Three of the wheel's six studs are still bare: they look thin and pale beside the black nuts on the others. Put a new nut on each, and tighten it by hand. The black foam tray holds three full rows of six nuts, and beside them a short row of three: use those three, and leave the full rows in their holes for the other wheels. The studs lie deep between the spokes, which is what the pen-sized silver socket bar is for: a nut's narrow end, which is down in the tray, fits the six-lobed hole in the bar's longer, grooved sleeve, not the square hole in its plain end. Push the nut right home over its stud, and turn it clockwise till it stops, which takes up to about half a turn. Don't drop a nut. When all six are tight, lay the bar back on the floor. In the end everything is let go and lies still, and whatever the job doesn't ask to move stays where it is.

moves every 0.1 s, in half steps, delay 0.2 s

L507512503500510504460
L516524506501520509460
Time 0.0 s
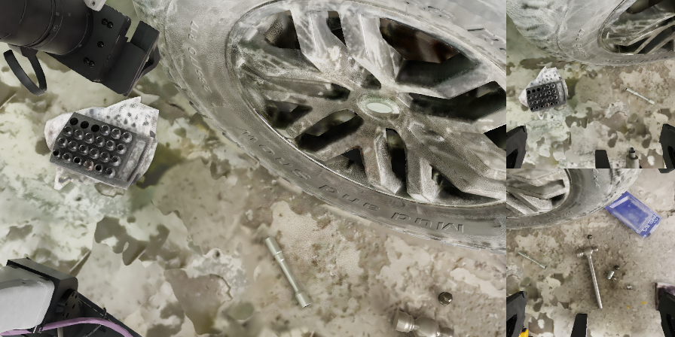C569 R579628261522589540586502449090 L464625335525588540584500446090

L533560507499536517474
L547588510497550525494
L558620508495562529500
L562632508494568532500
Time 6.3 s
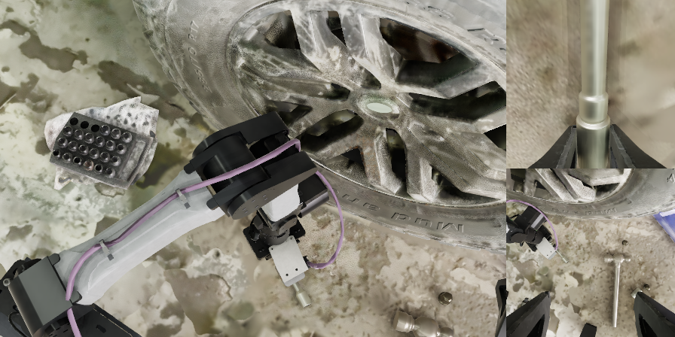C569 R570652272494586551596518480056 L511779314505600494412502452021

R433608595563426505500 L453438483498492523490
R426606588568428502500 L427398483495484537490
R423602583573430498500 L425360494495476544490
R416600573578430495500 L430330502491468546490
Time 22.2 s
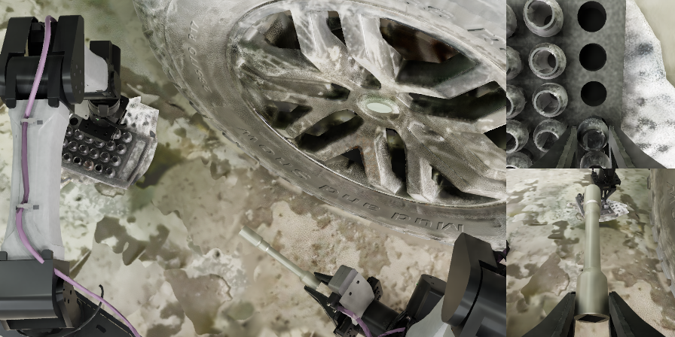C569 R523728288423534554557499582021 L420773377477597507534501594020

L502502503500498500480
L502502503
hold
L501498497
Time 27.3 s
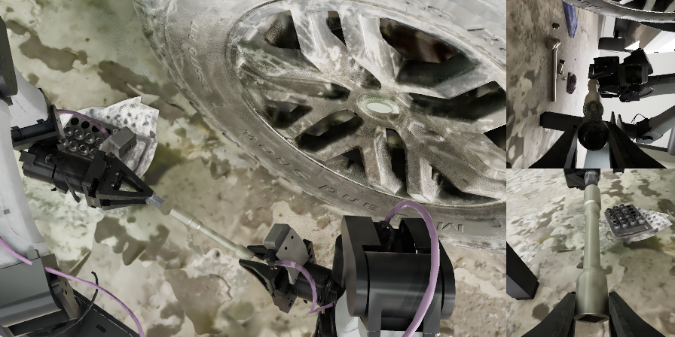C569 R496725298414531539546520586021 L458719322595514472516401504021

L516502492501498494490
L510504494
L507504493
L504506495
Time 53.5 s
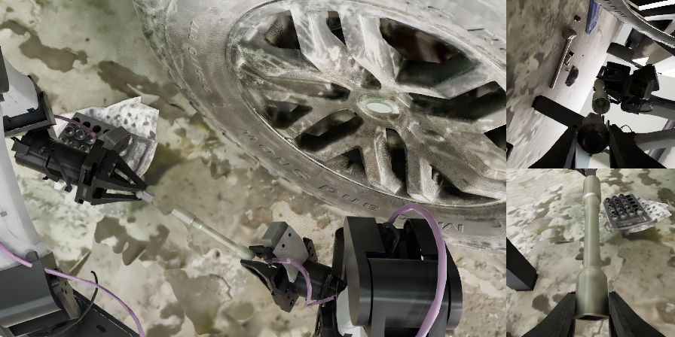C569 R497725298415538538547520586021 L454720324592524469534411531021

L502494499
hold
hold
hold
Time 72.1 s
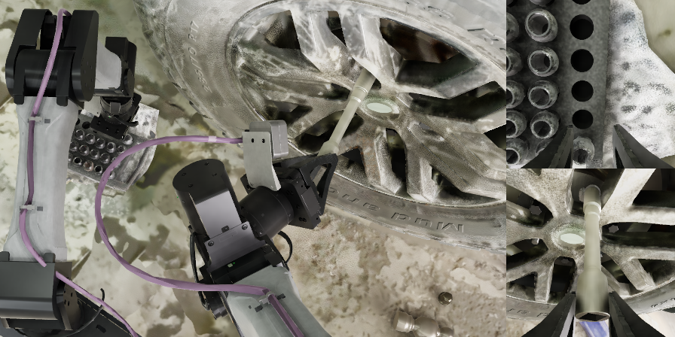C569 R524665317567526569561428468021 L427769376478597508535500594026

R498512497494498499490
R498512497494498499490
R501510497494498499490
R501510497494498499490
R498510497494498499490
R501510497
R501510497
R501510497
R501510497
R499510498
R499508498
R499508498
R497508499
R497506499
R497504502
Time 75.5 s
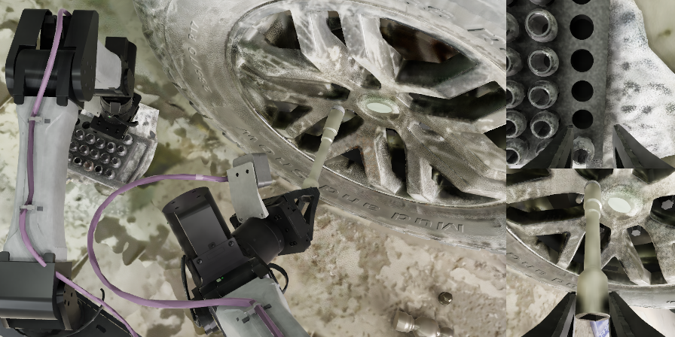C569 R519680308559546567563422497021 L427769376478597508535500594026

R508392516551526498490
R511386536555524500490
R515384550555522500490
R523386554557524499490
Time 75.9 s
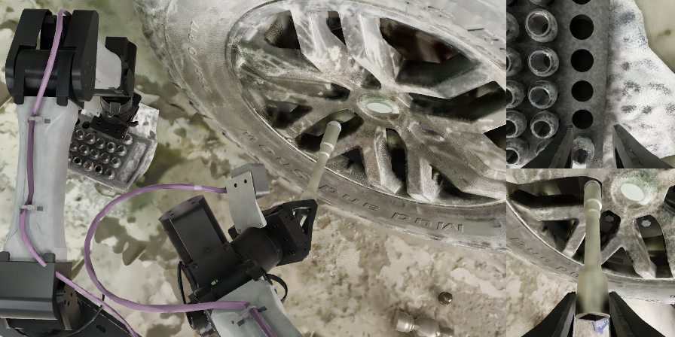C569 R519682306559548565563422500021 L427769376478597508535500594026

R530388554556526498490
R529386545556528498490
R523382540556528498490
R516380535557526499490
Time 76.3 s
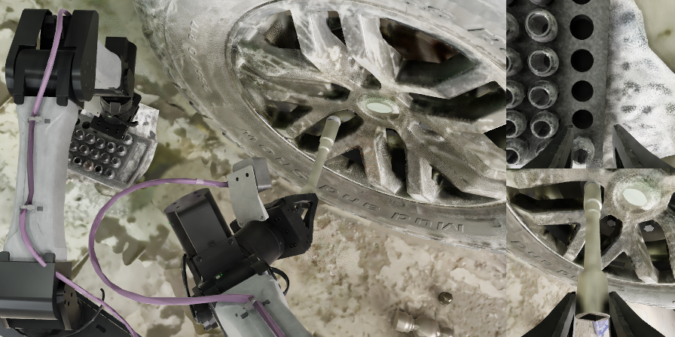C569 R520682308559549564563422501021 L427769376478597508535500594026

R514382534557526499490
R515384531556526498490
R515384531556526498490
R517388527554526496490
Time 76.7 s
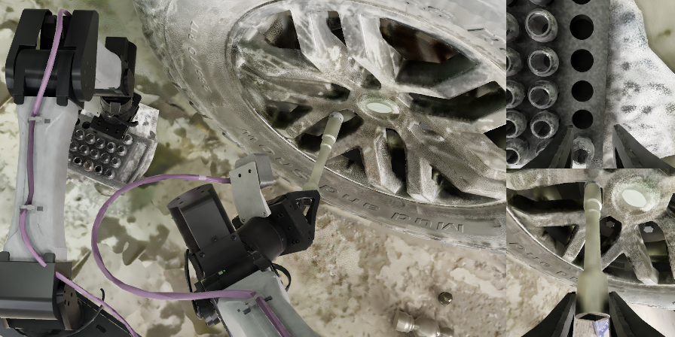C569 R520682309559549565563423501021 L427769376478597508535500594026

R524400515548526493490
R529416505540526491490
R529432498530524488490
R528448496523522488490
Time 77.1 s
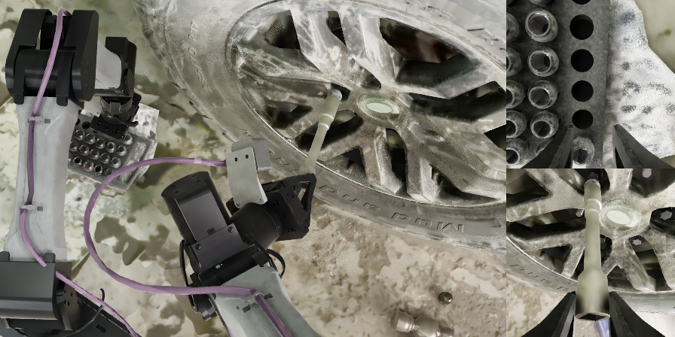C569 R518675313558543569567426490021 L427769376478597508535500594026

R528448496523520488490
R528448496522520486490
R528450496522520486490
R528450496522520486490
R527450494522520486490
R529452493520520487490
R529454493519520485490
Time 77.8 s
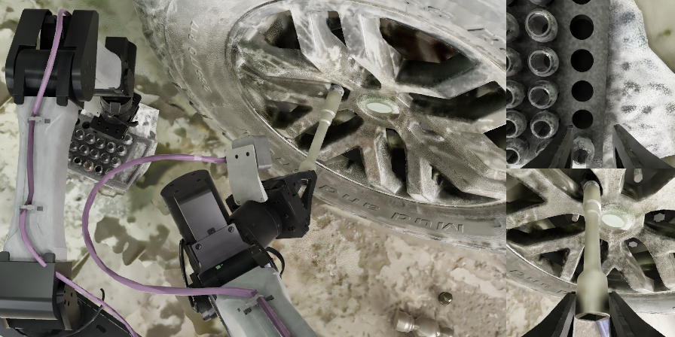C569 R518674314558542570567427488021 L427769376478597508535500594026

R531456492519520485490
R531458492516520485490
R532460491516520485490
R533464488514520484490
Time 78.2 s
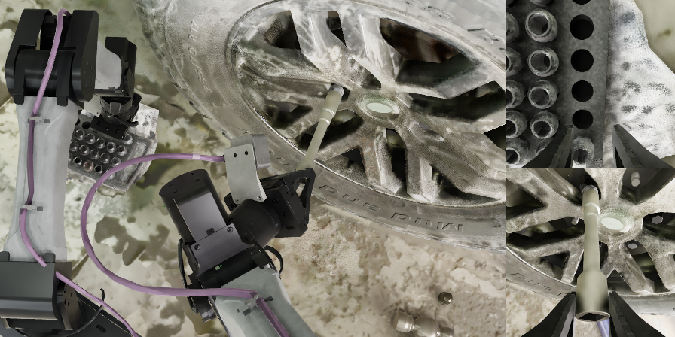C569 R517673314557542571568428487021 L427769376478597508535500594026

R535466487512520482490
R536470486510520482490
R535474484507520481490
R534482483504520481490
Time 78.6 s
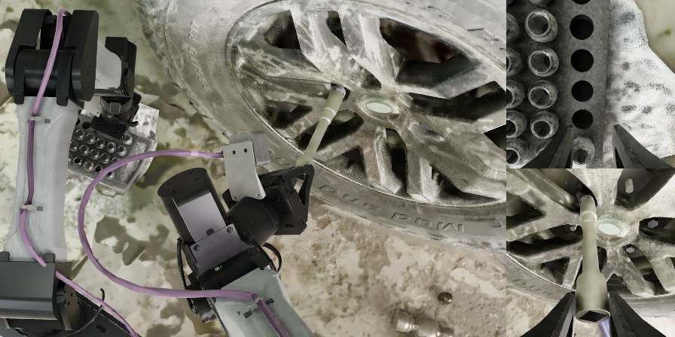C569 R517671315557539572569430483022 L427769376478597508535500594026

R523496488497512485490
R496536491482496490490
R501550487474496488490
R504554483471496488490
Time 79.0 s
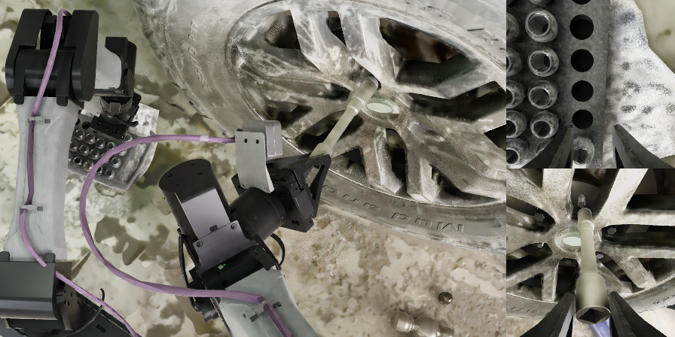C569 R521661315566527570565432466022 L427769376478597508535500594026

R500500500500500500490
R500500500
hold
hold
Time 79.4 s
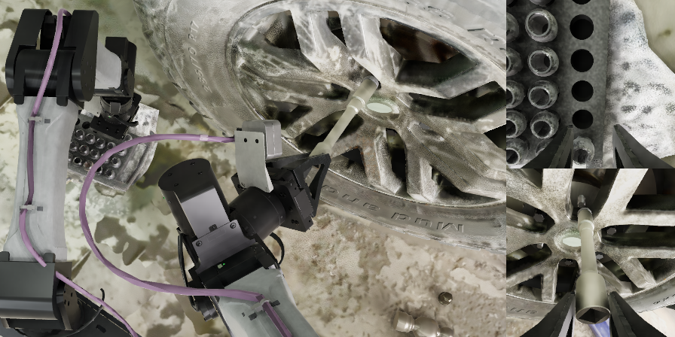C569 R521661316566527570565432465022 L427769376478597508535500594026

R501504497
R501504497
R501506497
R499508498493496500490
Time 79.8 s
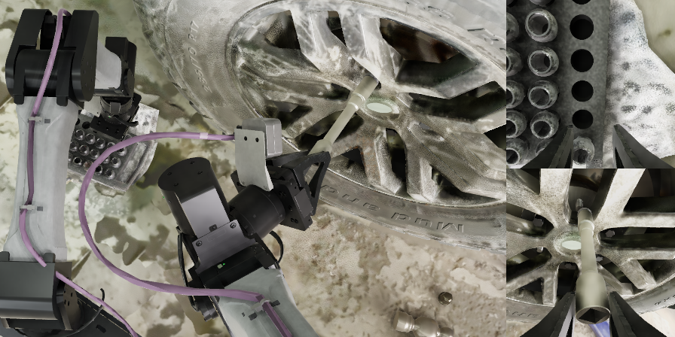C569 R521661316566526570565433464022 L427769376478597508535500594026

R496510498492494503490
R496508498491490504490
R494506499490488506490
R495504496493486507490
R495502496493484507490
R492506498493484504490
R488508500494484502490
R489510502496486500490
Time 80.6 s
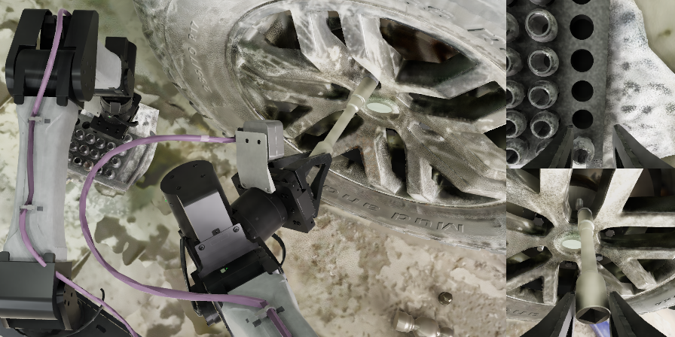C569 R521660315564527571566433466022 L427769376478597508535500594026

R489510502497484499490
R488510503497484499490
R488510503497484499490
R486508504497486499490
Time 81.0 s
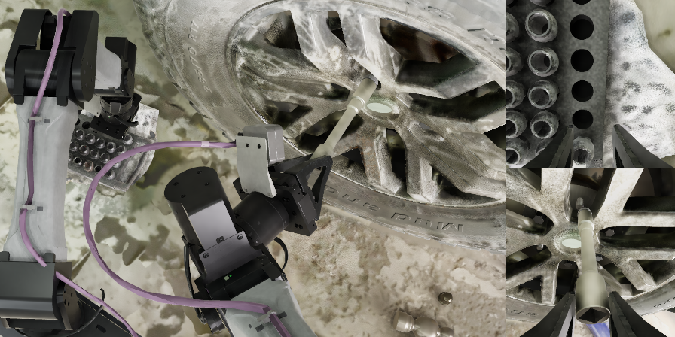C569 R521661314564526572565432467022 L427769376478597508535500594026

R486508504498484501490
R486508504498484501490
R484508505498484501490
R484508505497484499490
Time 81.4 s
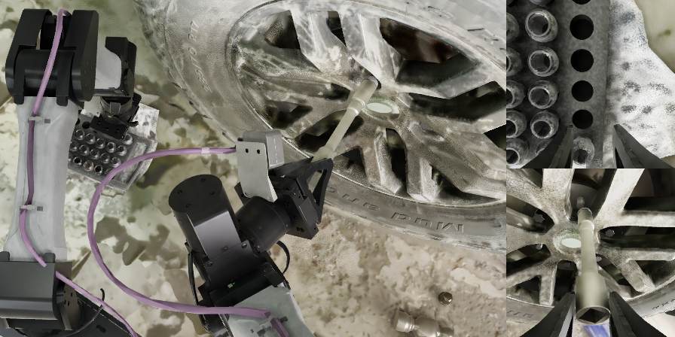C569 R522662314563524573564431467022 L427769376478597508535500594026

R484508505499484498490
R484510505499484498490
R484510505500484500490
R484510508500484500490
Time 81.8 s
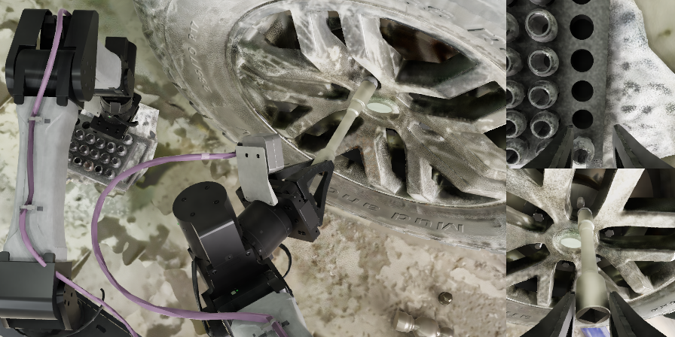C569 R522662313563523575563429468022 L427769376478597508535500594026

R484512508500484500490
R482512509500484500490
R482514509500484500490
R485514510499486498490
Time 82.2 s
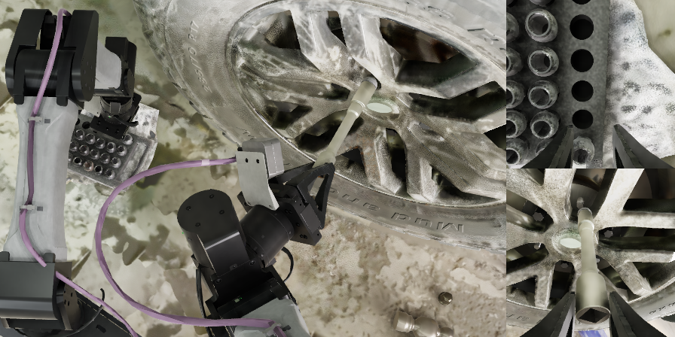C569 R522663312562521576562428469022 L427769376478597508535500594026

R488514510500486500490
R486516511500486500490
R486516511500484500490
R486516511501484497490
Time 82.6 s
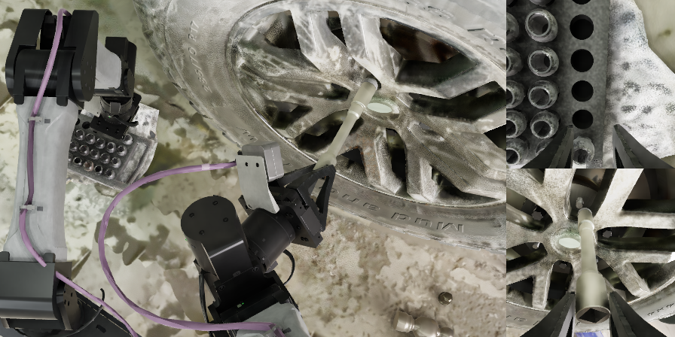C569 R523663312562519576561427469022 L427769376478597508535500594026

R486516511501484497490
R487516513501484497490
R484514513499484498490
R486516511499484498490
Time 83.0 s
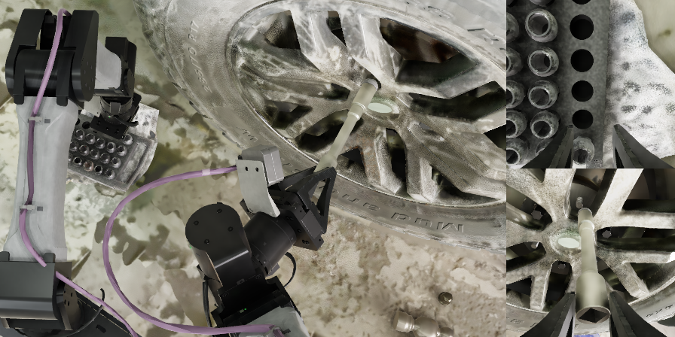C569 R523664312561517577559426469022 L427769376478597508535500594026

R486518511497484499490
R486518511497484499490
R486518511497484499490
R486518511498484501490
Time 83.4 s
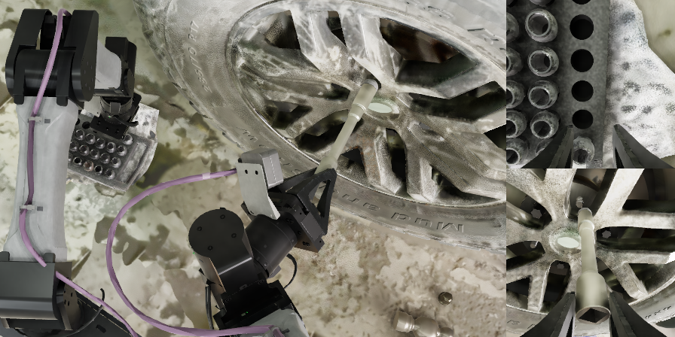C569 R523664312561515578558425469022 L427769376478597508535500594026

R486516511497484502490
R484516513497484502490
R484516513497484502490
R484516513497484502490
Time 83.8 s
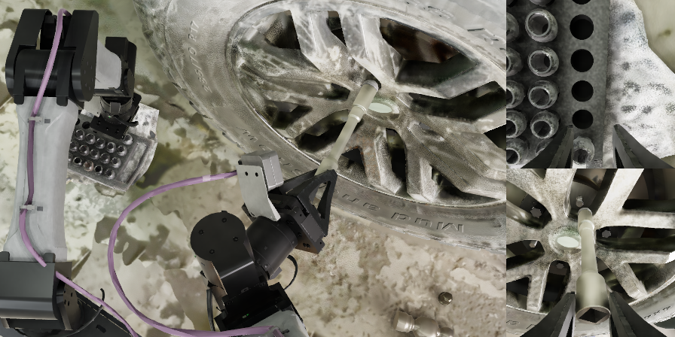C569 R523665311561515578558424469022 L427769376478597508535500594026

R484514513497484502490
R483512514497486502490
R479506516498484504490
R476502515500484504490
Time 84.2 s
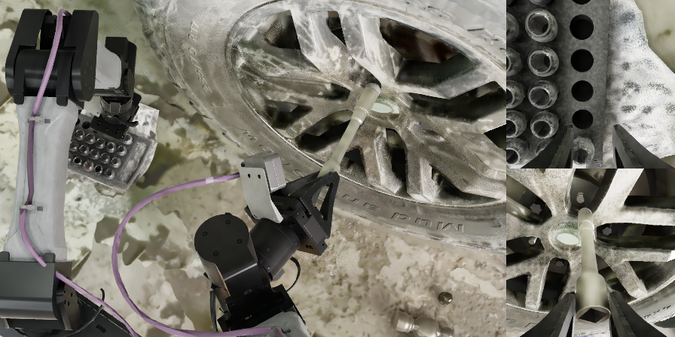C569 R525666311561515577557423470022 L427769376478597508535500594026

R478502514500486504490
R480502510499490503490
R484504505498492501490
R489502502
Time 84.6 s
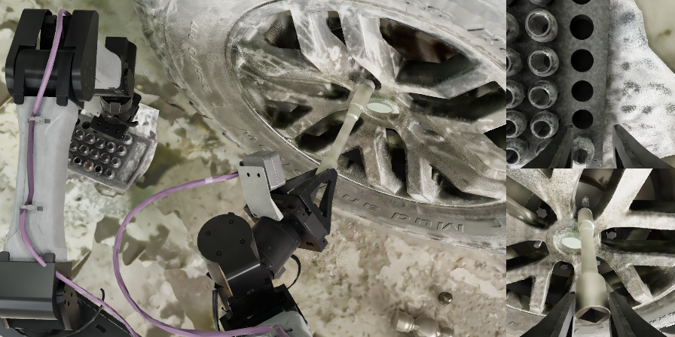C569 R523666312558516580559425472022 L427769376478597508535500594026

R494502502
hold
hold
hold
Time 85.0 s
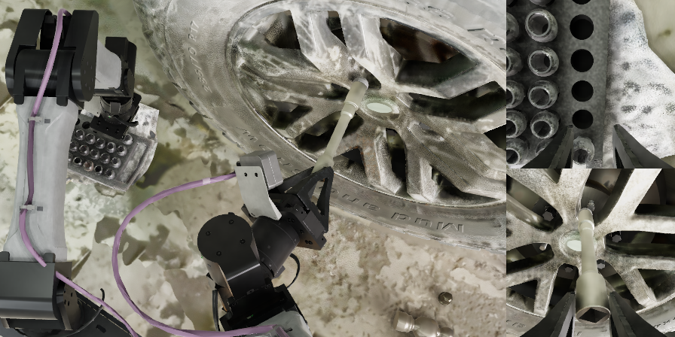C569 R522667313556517581560425473022 L427769376478597508535500594026

R496498500
R493496500502500499490
R493494500504502500490
R494492502506504498490
R495492503508506497490
R496490505511506498490
R496488505509506499490
R493488504509504499490
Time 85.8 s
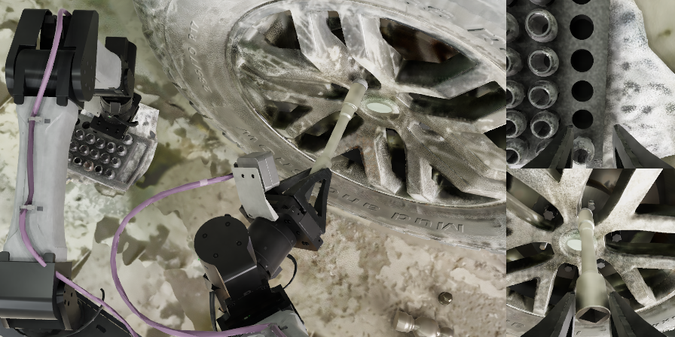C569 R522667313557515581559424472022 L427768376478597508535500594026

R493488504507504500490
R495490503507504500490
R497490502506502501490
R499490503
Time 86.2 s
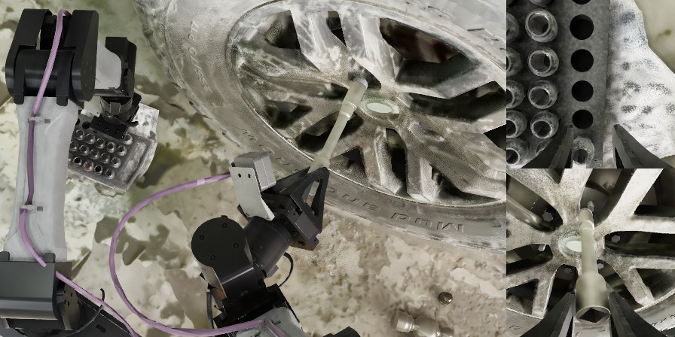C569 R521668313559513580557424470022 L427768376478597508535500594026

R498490501
R498490501
R498492501
R499492503
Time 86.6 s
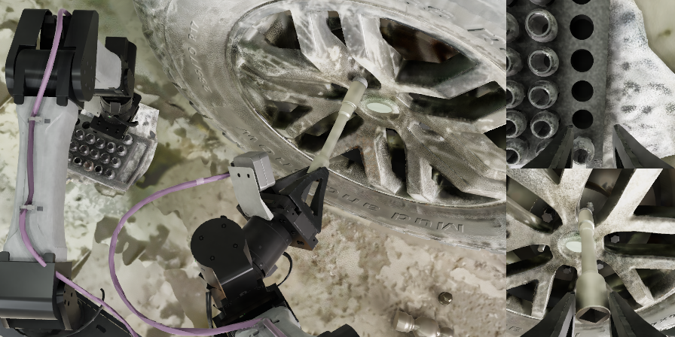C569 R521667313559512580557424470022 L427768376478597508535500594026

R501494502
hold
hold
hold
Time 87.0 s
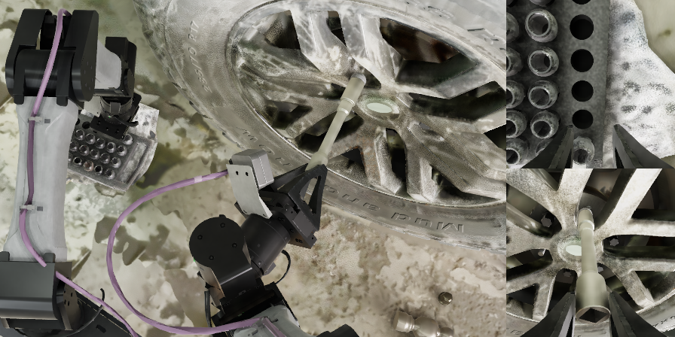C569 R521666314558511580558425469022 L427768376478597508535500594026

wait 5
R507500503
R510500505500502500490
R513500509
R511500510500504500490
R510502508
R506504506
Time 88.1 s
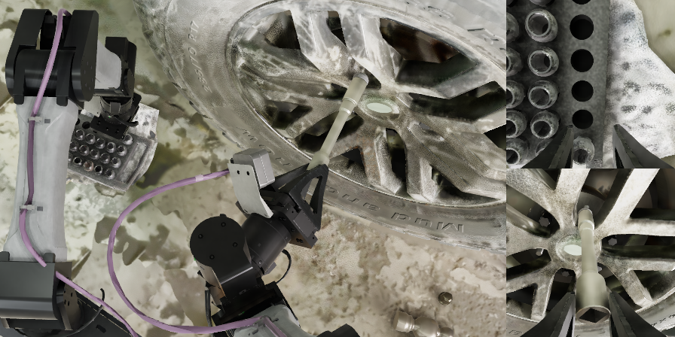C569 R521666314559511580557425468022 L427768376478597508535500594026

R507508503
R506508501
R506508501
R506506501
R503502501
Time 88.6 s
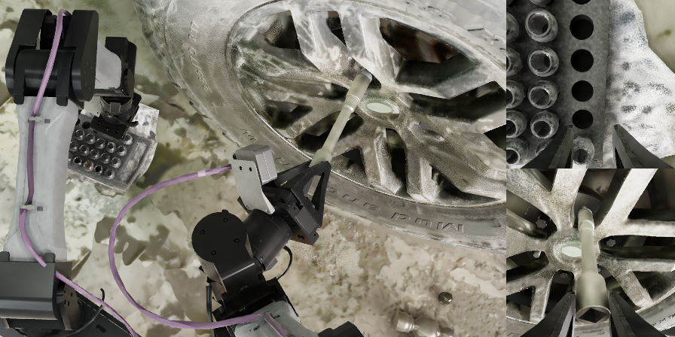C569 R522666315560511579557425467022 L427768376478597508535500594026

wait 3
R498502504500496500490
R499502506
R501502509
R503500512501496502490
R501498513502496503490
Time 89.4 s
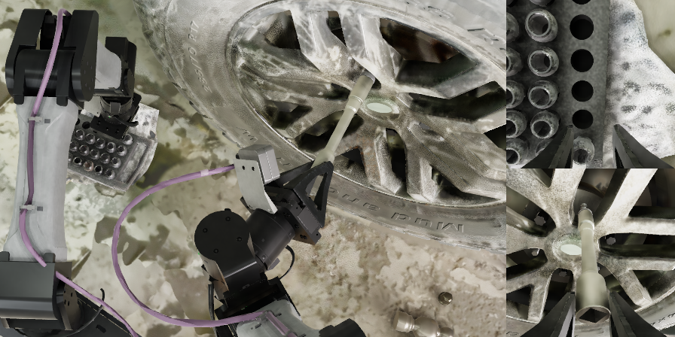C569 R523667315561511579557424467022 L427768376478597508535500594026

R499496513502496503490
R498496511502496503490
R498496511502496503490
R498496511502496503490
R498496511502496503490
R498496511502496503490
R499496510
R499496510
R499496510
R499496510
R499496510
R499496510
R499496510
R499496510
R499496510
R499496510
R495494510502496503490
R492494510503494505490
R490494511505494504490
R490492511505494504490
R490492511505494504490
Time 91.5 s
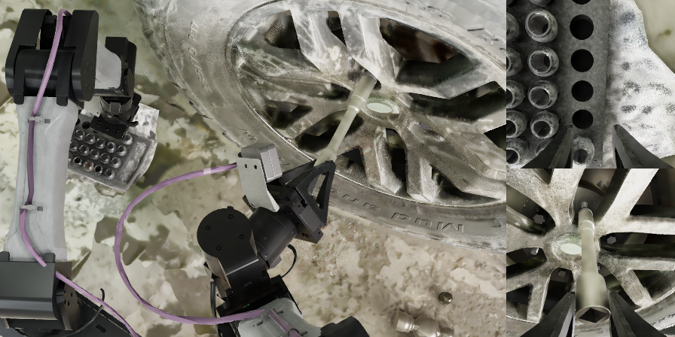C569 R523667315561512578556424467022 L427768376478597508535500594026

R489492512505494504490
R489490512505494504490
R489490512505494504490
R489490512505494504490
R489492512505494504490
R489490512505494504490
R489490512505494504490
R489492512505494504490
R489490512505494504490
R489490512505494504490
R489492512505494504490
R489490512505494504490
R489490512505494504490
R489490512505494504490
R489490512505494504490
R489490512505494504490
R490490511505494504490
R490490511505494504490
R489490509505494504490
R489490509505494504490
R488490508505494504490
R488490508505494504490
R488490508505494504490
R488490508505494504490
R490490506505494504490
R490490506505494504490
R490490506505494504490
R490492506505494504490
R490492506505494504490
R493492504504496502490
R502498496
R505502492
R506502491
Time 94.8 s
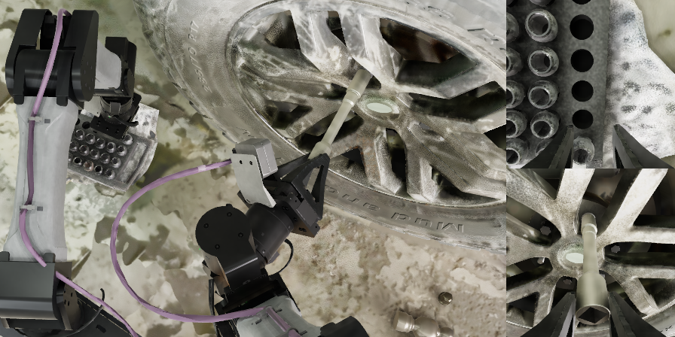C569 R521666317558511581559426468022 L427768376478597508535500594026

R505502492
R506502491
R506502491
R505502492
R506502494
R504502495
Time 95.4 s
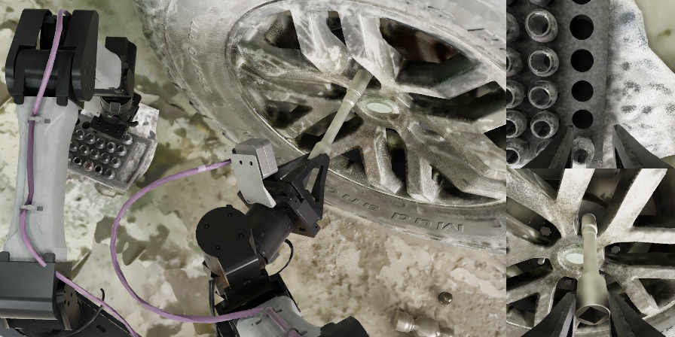C569 R521666317557511581560426468022 L427768376478597508535500594026

R504502495
R506502498
R509500499499500498490
R509500503499496498490
R510500505498494497490
R511500510498494497490
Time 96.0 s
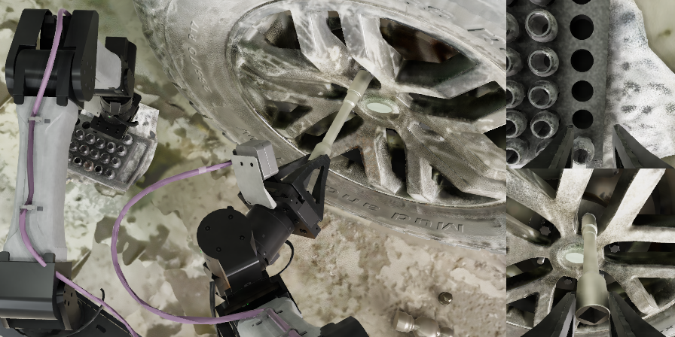C569 R522666317557511581559426468022 L427768376478597508535500594026

R509502511500494496490
R513504513
R514506515
R511506514
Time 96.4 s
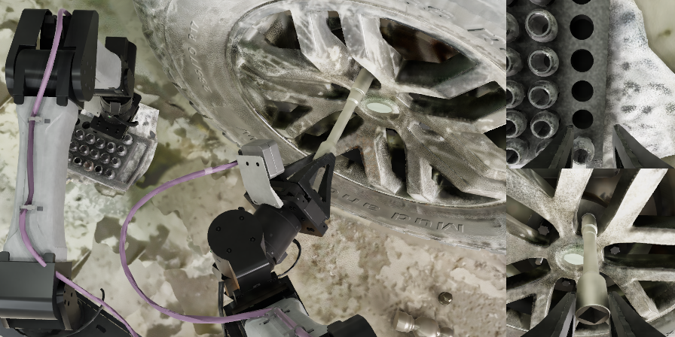C569 R523666318556510582559425470022 L427768376478597508535500594026

R510504512
R506506510
R505506508
R505506508
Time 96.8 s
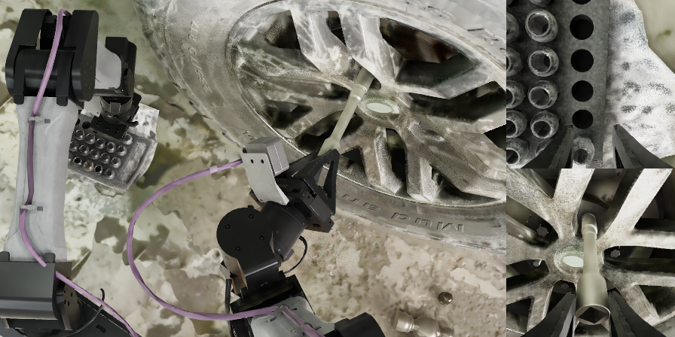C569 R525666319554511583559425471022 L427768376478597508535500594026

R505506508
R505506508
R504504507
R503502505
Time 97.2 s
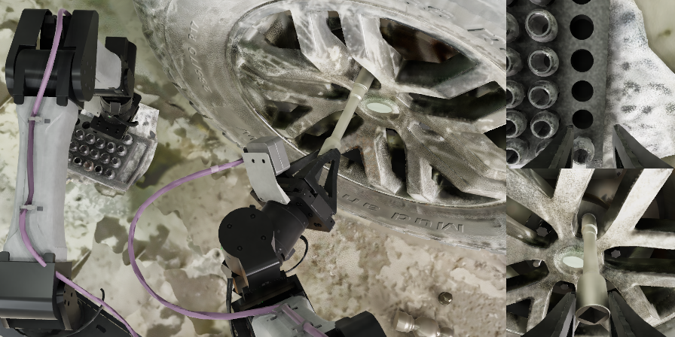C569 R525666319554510583559425471022 L427768376478597508535500594026

hold
hold
hold
hold
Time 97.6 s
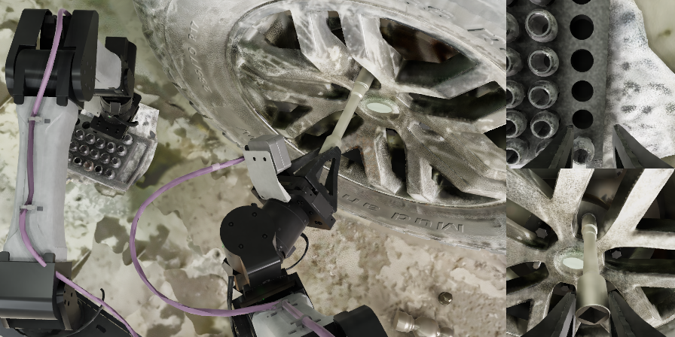C569 R525666320554510583559425470022 L427768376478597508535500594026

hold
R499506498496502500490
R496512498494502502490
R496514498489502502490
R497516495488504503490
R497516495486504504490
R496518491483504504490
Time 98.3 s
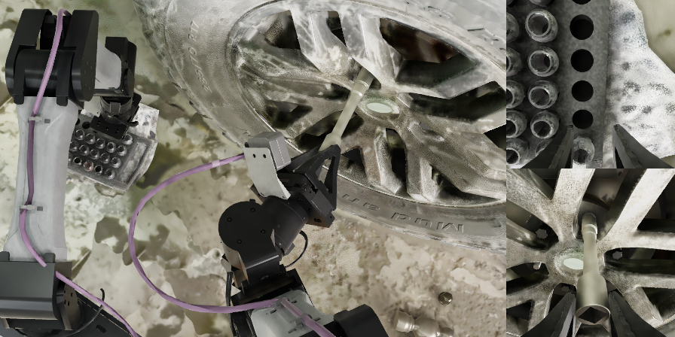C569 R525666321555511583560426470022 L427768376478597508535500594026

R499518487481504503490
R500520486478506502490
R500522486477506501490
R502522484477506501490
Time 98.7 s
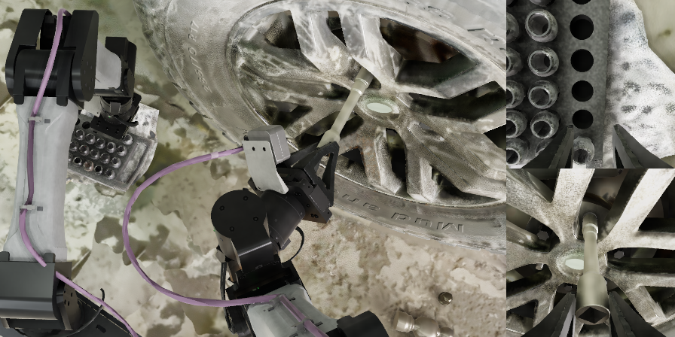C569 R524666321556514581562427470022 L427768376478597508535500594026

R505524482477506501490
R507524481476506499490
R507526481476508499490
R509526480476510499490
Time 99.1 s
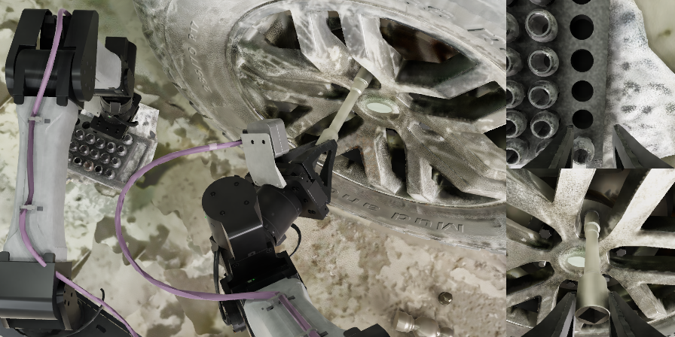C569 R524665322558518580563428471021 L427768376478597508535500594026

R509528480474510500490
R510528479474510500490
R509528477473510498490
R511528476475510497490
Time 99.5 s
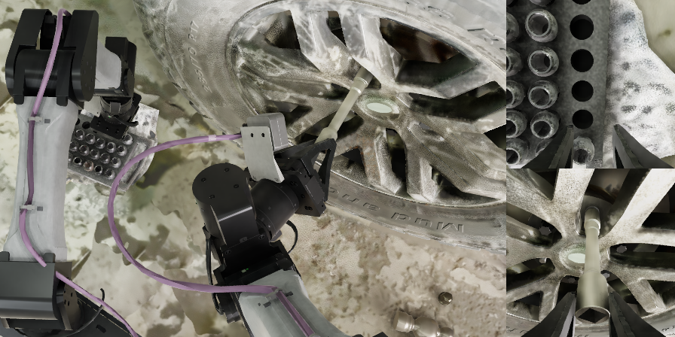C569 R523665322561523576564429471021 L427768376478597508535500594026

R511528476475510497490
R511528476476510499490
R513526475476510499490
R513526475475510497490
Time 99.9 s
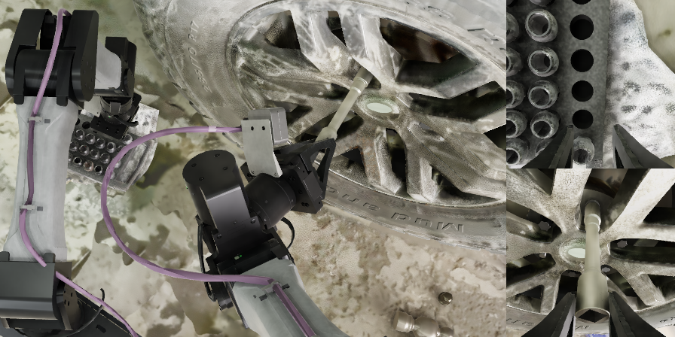C569 R523665322563527573564429471021 L427768376478597508535500594026

R509524477477510498490
R509522480479510497490
R508520483481508496490
R506518484485506495490
